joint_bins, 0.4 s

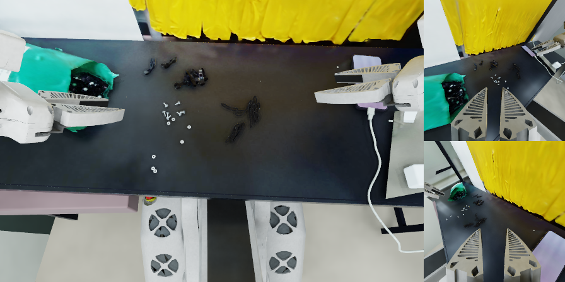R joints -74 -69 -12 -110 58 -54 34, 518 -208 101, 37 60 -71, 67 -70 -24, 69. L joints 90 79 -6 -119 -83 58 -17, 468 210 127, 36 -54 -76, -60 -76 26, 38. Camera 236 29 549, 37 0 -93, -3 -100 -1

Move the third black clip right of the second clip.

194 139 57 143 57 137 180 147 35 109 216 123 215 152 69 86
